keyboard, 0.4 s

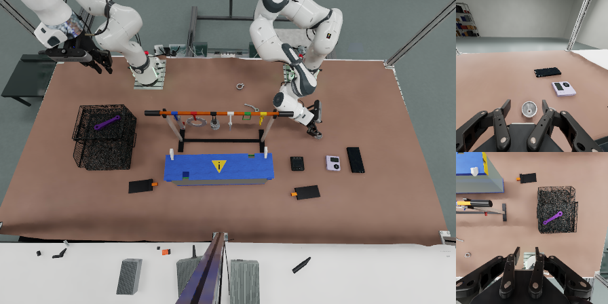R -501 611 551, 0 100 0, -100 0 2, 40. L 531 954 457, 81 55 -18, -20 -1 -98, 75. Camera 1050, 0 95 31, 100 0 0

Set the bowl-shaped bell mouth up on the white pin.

R> f1 w1 L> f1
